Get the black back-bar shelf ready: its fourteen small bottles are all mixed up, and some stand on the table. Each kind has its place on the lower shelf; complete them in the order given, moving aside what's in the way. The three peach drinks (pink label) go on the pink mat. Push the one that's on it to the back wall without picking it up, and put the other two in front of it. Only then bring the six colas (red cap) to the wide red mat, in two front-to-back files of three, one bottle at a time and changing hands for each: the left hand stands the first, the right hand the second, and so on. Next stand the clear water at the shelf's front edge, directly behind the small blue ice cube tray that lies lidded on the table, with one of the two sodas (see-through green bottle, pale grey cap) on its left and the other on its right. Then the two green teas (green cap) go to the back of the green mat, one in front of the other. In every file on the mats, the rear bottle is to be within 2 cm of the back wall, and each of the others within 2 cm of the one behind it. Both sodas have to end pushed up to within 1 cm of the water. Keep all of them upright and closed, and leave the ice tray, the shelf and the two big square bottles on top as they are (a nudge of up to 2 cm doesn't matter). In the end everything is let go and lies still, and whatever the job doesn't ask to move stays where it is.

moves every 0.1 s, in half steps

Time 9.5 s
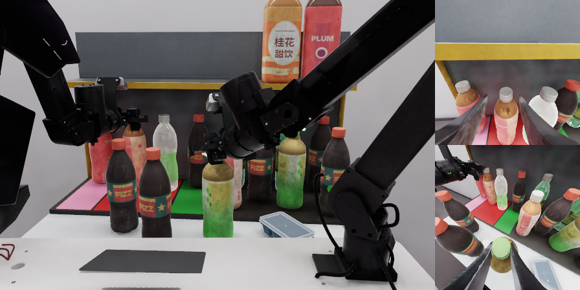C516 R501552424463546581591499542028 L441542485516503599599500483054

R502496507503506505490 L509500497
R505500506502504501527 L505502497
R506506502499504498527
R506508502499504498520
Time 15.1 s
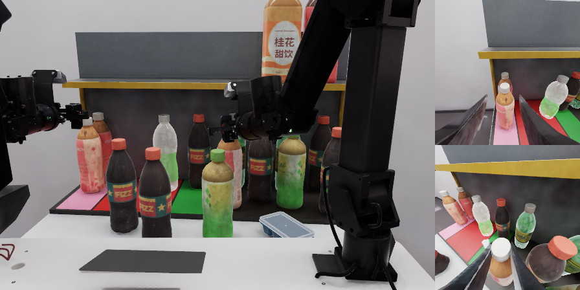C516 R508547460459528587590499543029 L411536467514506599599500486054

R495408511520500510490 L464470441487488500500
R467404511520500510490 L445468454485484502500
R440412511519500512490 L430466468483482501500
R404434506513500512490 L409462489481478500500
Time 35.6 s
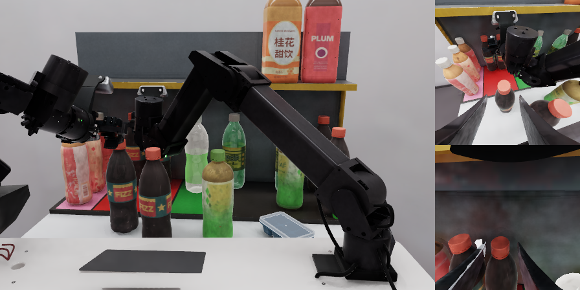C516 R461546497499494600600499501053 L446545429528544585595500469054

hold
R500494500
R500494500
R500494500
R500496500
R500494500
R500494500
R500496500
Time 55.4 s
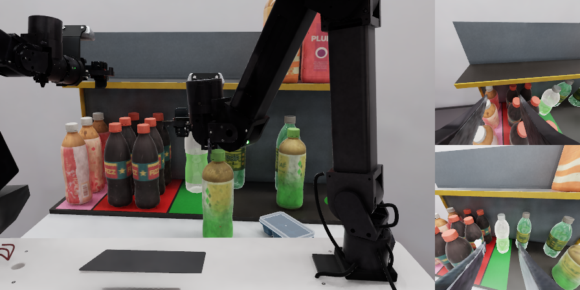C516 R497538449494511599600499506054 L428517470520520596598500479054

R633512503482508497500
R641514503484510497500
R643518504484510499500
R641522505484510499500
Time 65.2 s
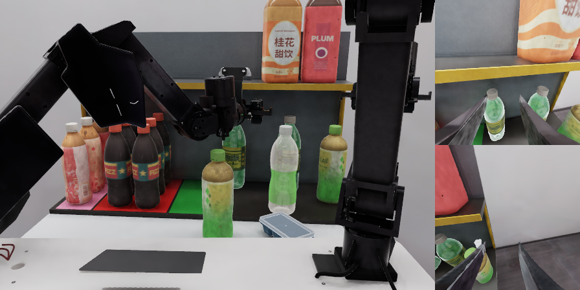C516 R594528456529521593596499471054 L515535479528496596596500472054

L456520556526500491500
L477524535520500496500
L487516523518500497500
L499502510513502498500
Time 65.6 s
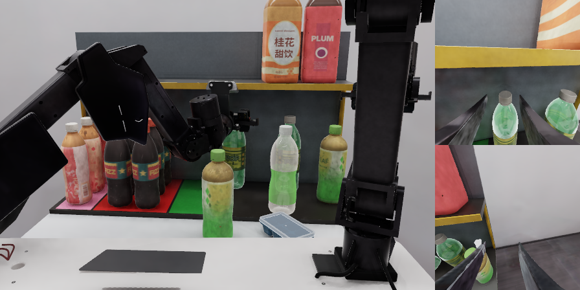C516 R594528456529521593596499471054 L510541487526485595596500474054

L502496501506502500500
L505492497
L505494497
L505494497
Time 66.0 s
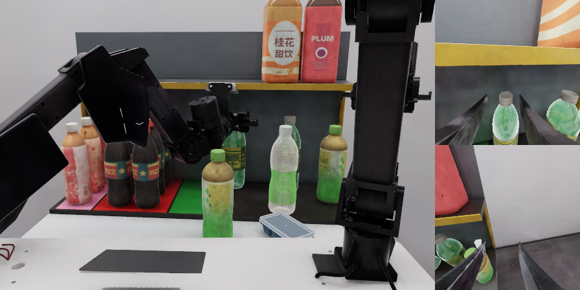C516 R594528456529521593596499471054 L510540487526484595596500474054

L503496497
L503496497
L503496497
hold
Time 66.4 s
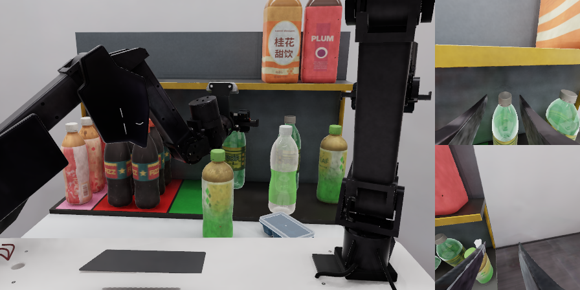C516 R594528456529521593596499471054 L510540487527484595596501473054

hold
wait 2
L504510520
L511522539
L511534547499500502490
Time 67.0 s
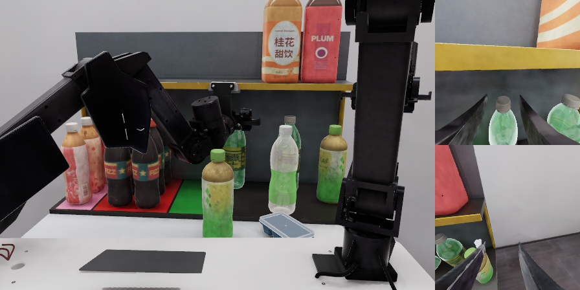C516 R594528456529521593596499471054 L512541491527482595596500473052

L510542543497500503490
L509526526498502501462
L505516512498502501467
L501510504498500499481
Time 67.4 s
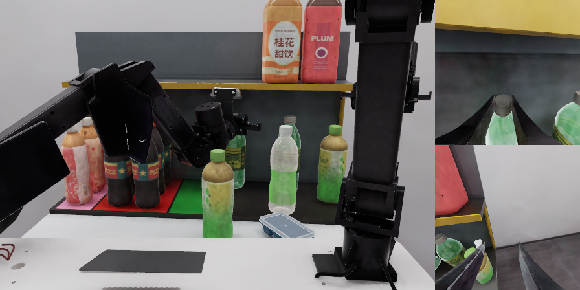C516 R594528456529521593596499471054 L513544495527482595596501472028

L501510502498500499484
L499490502504500495484
L499468502507500490484
L498442499510500486490
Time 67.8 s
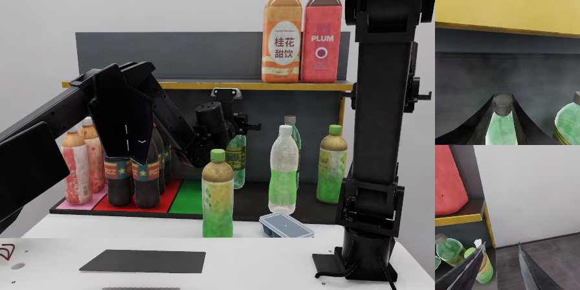C516 R594528456529521593596499471054 L513544495527482594596501472028

L496416499511502485490
R488502507502498499500 L497416491511504485490
R475504513502494499500 L496414484513506483490
R448510526504488499500 L500418460513514483490
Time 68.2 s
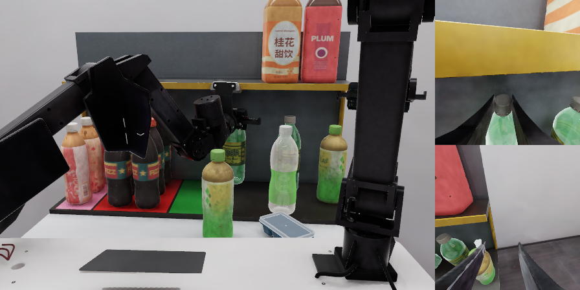C516 R591528458526519595597499474054 L512540494529483594596501471028

R428516537504484499500 L504420439513522485490
R406518549506478500500 L510416413515538484490
R395516556509476499500 L514410400518552482490
R390516560511476499500 L515418396518558481490
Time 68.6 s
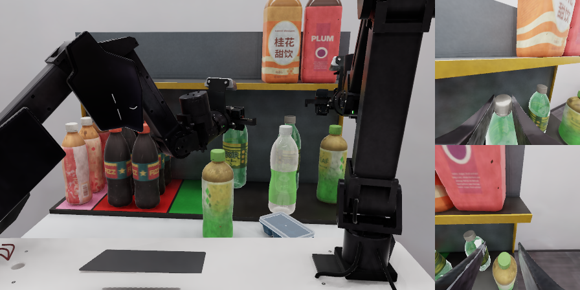C516 R571533468509517598600499491054 L514537479551484584586502448028

R391512561511476499500 L516430398518560482490
R407504557511480499500 L522444400518560482490
R422502549508482500500 L527452406517558484490
R448504539506488500500 L530456423515546484490
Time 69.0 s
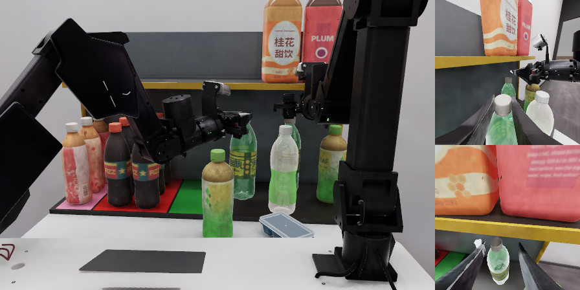C516 R554535478495513599600499506054 L519539462578484560561501421028

R463506531504492499500 L533458439514536481490
R482502518 L525458458514522481490
R494498506 L521466473512512483490
L507472490511504485490
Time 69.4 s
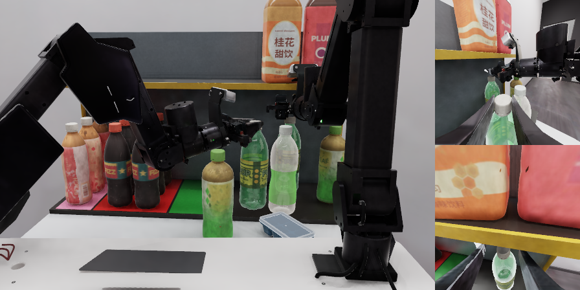C516 R550536481492512599600499509054 L525542454586483548549501413028

L499474498512500483490
L496484501508498488490
L495494503504498493490
L497502503501498498527
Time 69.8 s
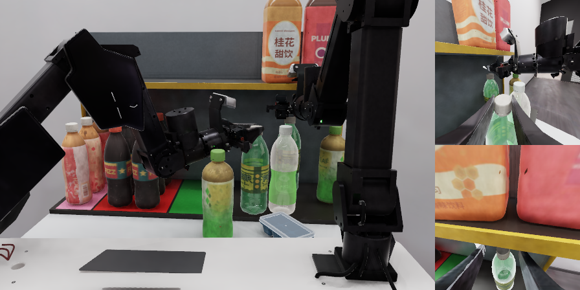C516 R550536481492511599600499508054 L525544454586482547548501412031

L497514503497498503527
L499514504497498503519
L499514504
L497510503
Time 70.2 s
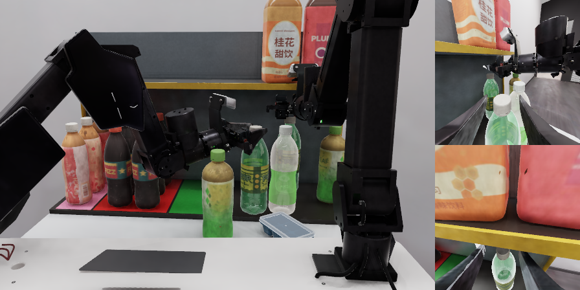C516 R550536481492511599600499508054 L525544454586482547548501412054

L497510503
L499510504
L499510504
L499506504
hold
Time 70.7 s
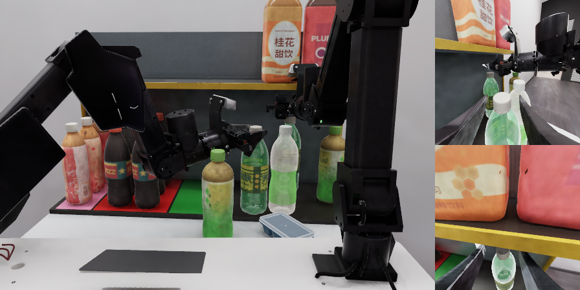C516 R550536481492511599600499508054 L525545454586483547548501412054

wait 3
R500518508 L492490498497498503500
R499534516 L483478493496494505500
R497542522 L468456480496486507500
R499534525 L460444467495480509500
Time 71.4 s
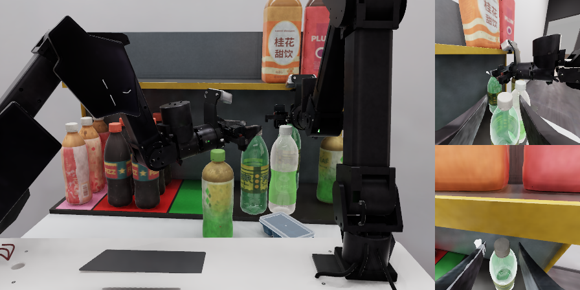C516 R550543484492513599600499508054 L520541452584488553554500416054

R499520518504500501490 L452454446493468510500
R500510513504500501490 L446470431493458510500
R500500506504500501462 L446494423493454508500
R499498504502500501467 L446504423496452505500
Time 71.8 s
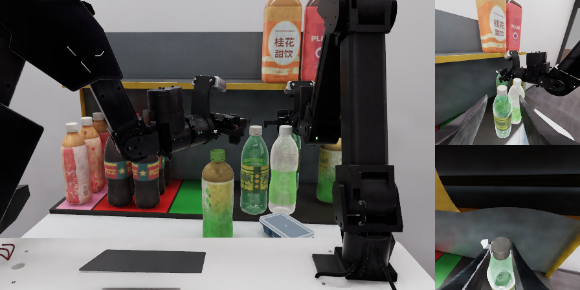C516 R550546486492511599600499508030 L511537437569496573573500431054

R499498502500500500480 L446512425498452501500
R501498502500500500484 L447510425498450499500
R501480504506500500484 L451514433501454498500
R500460506515500500484 L454522438500456500500
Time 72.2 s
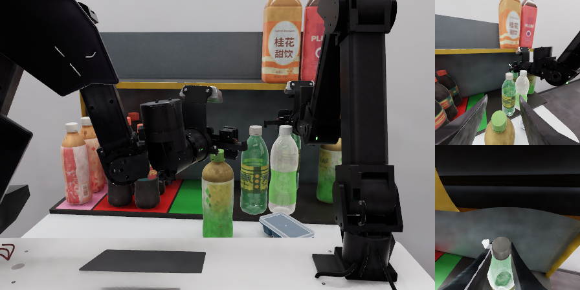C516 R550546486492511599600499508029 L503540423544497590590501456054

R501436509518500501490 L465522456500466500500
R501410509523500501490 L474518469500474500500
R502402501521500500490 L485510487500486500500
R504396493525498501490 L494502494
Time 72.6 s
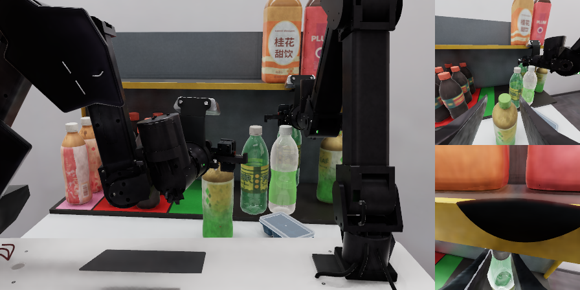C516 R550540486492510599600499508029 L499543418531497595595501469054

R509400465523496501490
R508410440517494499490
R518422420513494498490
R526428410515494498490
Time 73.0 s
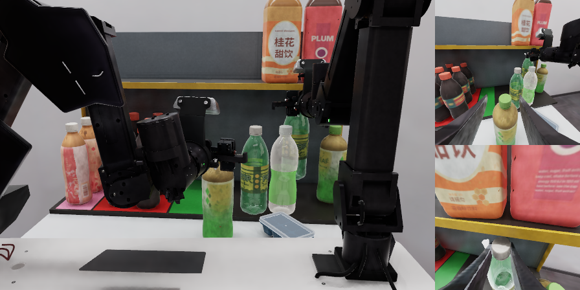C516 R553531473490509599600499510029 L499543417530497595595501470054

R528448416516494496490
R526464428514494496490
R523480440514494496490
R516488446514494496490
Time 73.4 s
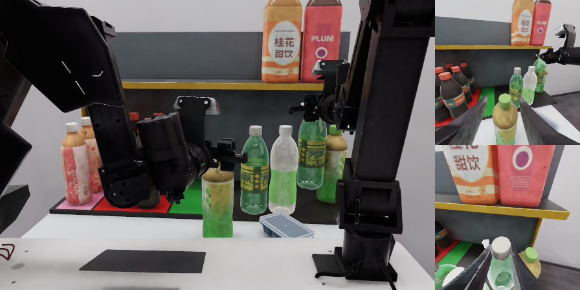C516 R559534459490511599599499511029 L499543417531497595595501469054

R509494457516494495490
R500492465519494493490
R489486480523494494490
R482486490522494496490
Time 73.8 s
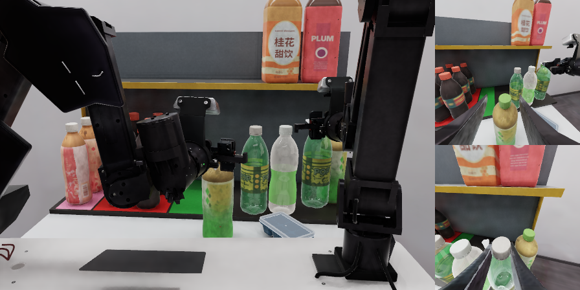C516 R560542452488512599599499512029 L499543417531497595595501469054

R486484498520496496490
R493482502520498496490
R499484502513500498490
R500488500509500499490
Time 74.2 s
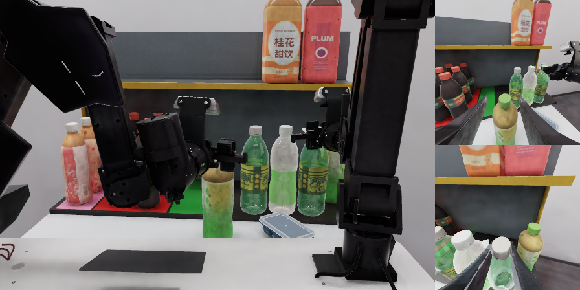C516 R558546451487511598599499513029 L499543417531497595595501469054

R500494500504500501527
R499502498499500502527
R499504498498500501519
R499506498
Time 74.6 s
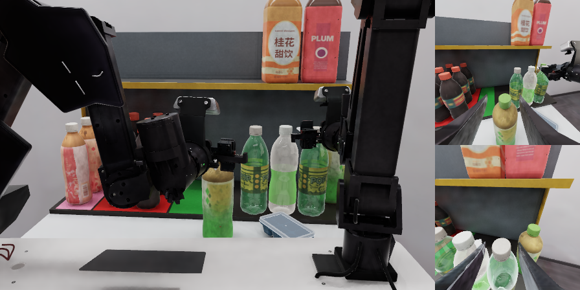C516 R558545451487510599599498513054 L499543417531497595595501469054

R501504498
R501504498
R501506498
R498504499
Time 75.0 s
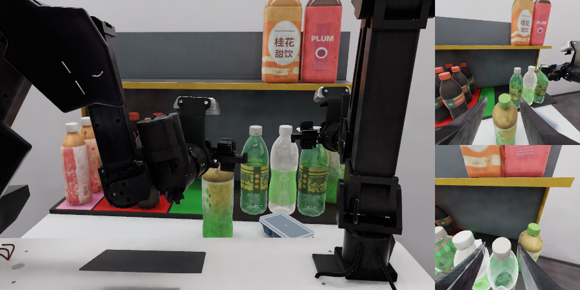C516 R558545451487511599599499513054 L499543417531497595595501469054

hold
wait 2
R503490497496498499500 L505514512
R506480495494494498500 L508528523
R509472497488490498500 L509536532
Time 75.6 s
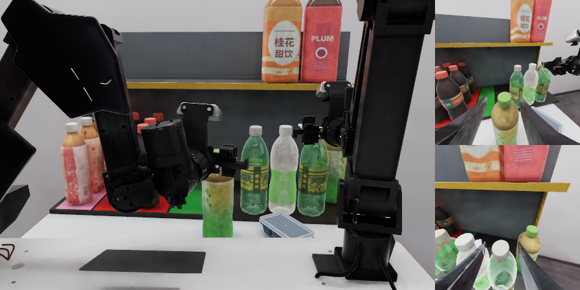C516 R559542451485512598599499515054 L500547420531497595595503469054

R509472497484486497500 L511536533
R519476500480484496500 L509526524499500496490
R526480504476482495500 L505514516499500496490
R541496517473478492500 L502504507499500496462
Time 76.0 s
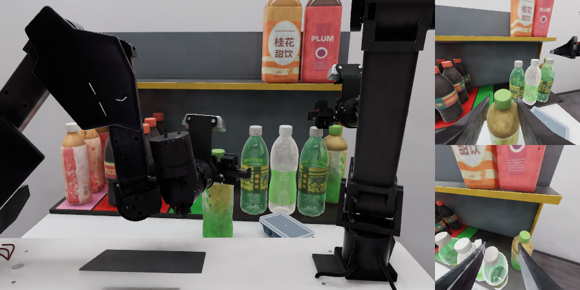C516 R565536452478524595597499523054 L501552424531497595595502469038

R554512527469474491500 L499500504501500498467
R553532531471474491500 L499498502501500498481
R543538530478476491500 L499498502501500498484
R526536525485482493500 L501490502500500494484
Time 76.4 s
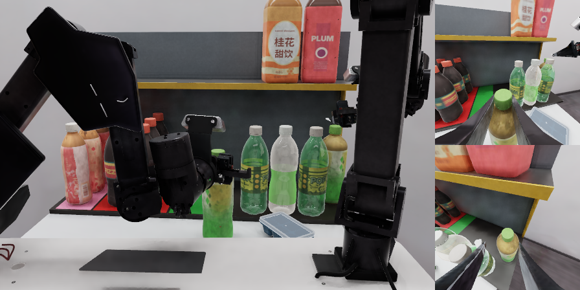C516 R576541459469541586594500534054 L501552424531497595595502469029

R514526521492486493500 L503482503501500490484
R505510512497490497500 L503462503502500488490
R499500504501494498500 L504442501502500486490
R496494501 L503438511501500484490
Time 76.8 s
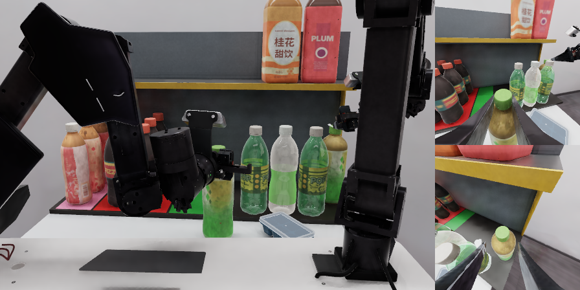C516 R578544461466544583593499538054 L501549424531497595595501469029

R496494501 L500446519501500484490
R496494501 L494454546502498488490
R496494501 L492450567504496489490
R496496501 L487446598505494485490
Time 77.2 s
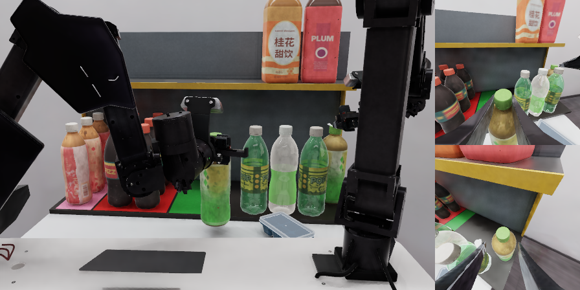C516 R577544461466544583592499539054 L499544434527497596596501473029

L483446616507492485490
L481450624507492485490
L480450626507490485490
L480450626508490486490
